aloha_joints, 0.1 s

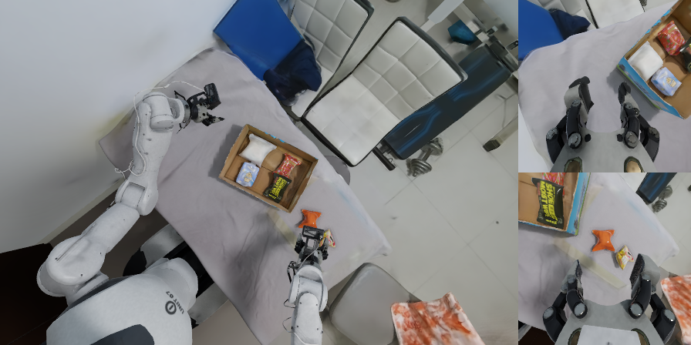R joints -7 -42 7 -96 -20 10 56, 543 -165 191, 50 25 -83, 62 -77 14, 90. L joints 51 -73 -116 -78 62 -45 -80, 565 434 200, 66 -25 -71, -34 -94 1, 47. Camera 498 86 1146, 5 7 -100, 78 -62 -1
[0.886, -1.272, -2.026, -1.359, 1.076, -0.793, -1.401, 0.39, -0.116, -0.731, 0.116, -1.676, -0.343, 0.171, 0.980, 0.75]

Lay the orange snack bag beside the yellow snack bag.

done
